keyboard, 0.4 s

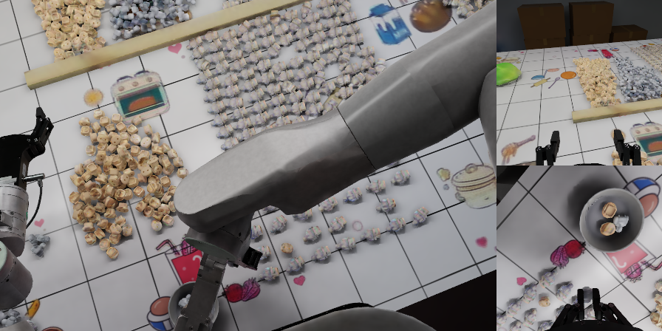R -26 809 159, 0 100 1, -94 0 35, 11. L -353 721 349, -18 27 95, 98 -1 19, 70. Camera 877, 0 93 36, 100 0 0

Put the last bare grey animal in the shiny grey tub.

R> a27 f2 s35 q1 x11
